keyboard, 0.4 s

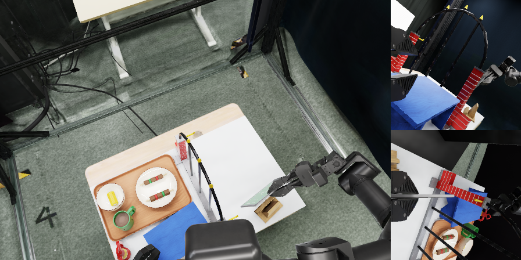R 263 1177 310, -77 56 -31, -54 -31 78, 6. L -175 1202 105, 64 -1 77, 39 87 -31, 31. Camera 1359, -2 90 44, 100 2 0

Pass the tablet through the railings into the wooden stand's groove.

R> d22 f11 s25 i1 q3 l6 x6 L> a22 f24 s31 i11 e7 j9
